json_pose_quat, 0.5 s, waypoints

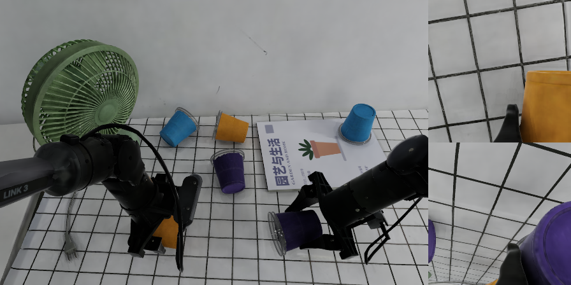R 272 -101 64, 0 58 -81, -97 -18 -14, 59. L 274 143 54, 2 -19 -98, -98 20 -6, 60. Camera 13 37 584, 67 2 -74, 0 -100 -3
{"right": {"position": [0.272, -0.101, 0.064], "rotation": [0.241, -0.746, 0.591, 0.188], "gripper": 0.059}, "left": {"position": [0.274, 0.143, 0.054], "rotation": [0.052, 0.627, -0.774, 0.079], "gripper": 0.060}}

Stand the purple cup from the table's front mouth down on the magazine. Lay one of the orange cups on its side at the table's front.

{"right": {"position": [0.413, -0.156, 0.084], "rotation": [0.107, -0.857, 0.500, -0.070], "gripper": 0.042}, "left": {"position": [0.240, 0.032, 0.054], "rotation": [0.064, 0.663, -0.742, 0.075], "gripper": 0.042}}
